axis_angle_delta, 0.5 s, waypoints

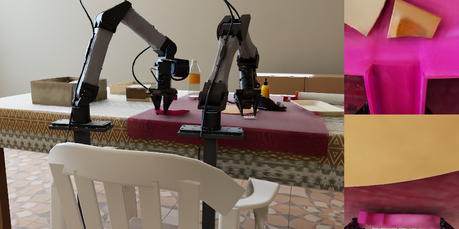R 276 -353 17, -50 -9 -86, 18 -98 0, 50. L 184 -18 24, -15 4 -99, -16 -99 -2, 29. Camera -1063 -323 261, 96 20 -19, 21 -98 0

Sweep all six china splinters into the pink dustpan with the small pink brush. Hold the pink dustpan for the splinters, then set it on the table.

right position: 0.1 0.0 -0.1; rotation: -0.54 -0.47 -0.70 0.2; gripper: 6.8
left position: -0.1 -0.1 -0.3; rotation: -0.38 -0.91 0.15 0.7; gripper: 5.0
